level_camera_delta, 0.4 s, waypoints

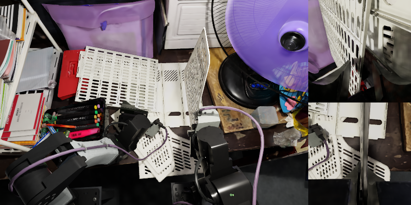R 133 665 151, -8 66 75, 99 0 11, 3. L -112 775 292, 4 53 85, -18 84 -51, 36. Camera 821, 0 93 37, 100 0 0

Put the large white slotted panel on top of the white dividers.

R500500500499501500497 L509501514502502500491
